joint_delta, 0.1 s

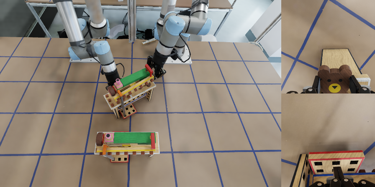R joints 106 -76 135 -177 -83 167, 452 -74 72, 40 23 -88, -52 86 -1, 0. L joints -99 -80 -126 -53 79 -131, 391 123 192, 13 -22 -97, 86 51 0, 50. Camera 869 24 809, -50 5 -87, 2 100 4

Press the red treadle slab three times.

L493496503503501493460
